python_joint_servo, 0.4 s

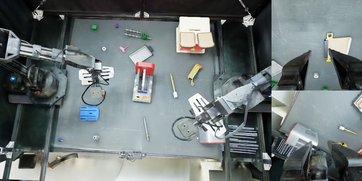R joints 33 -15 12 1 86 0, -171 -223 257, -5 7 -100, 82 57 -1, 31. L joints 3 -5 37 2 58 84, 30 189 86, 1 1 -100, -13 99 1, 37. Camera -277 1 1035, 26 2 -97, 4 -100 -1
right.servo_j([0.582, -0.257, 0.209, 0.009, 1.506, 0.004])
right.gripper.move(0.031)
left.servo_j([0.059, -0.094, 0.652, 0.030, 1.017, 1.465])
left.gripper.move(0.037)

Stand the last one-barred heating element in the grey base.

right.gripper.move(0.032)
left.servo_j([0.032, -0.098, 0.853, 0.025, 0.822, 1.420])
left.gripper.move(0.038)
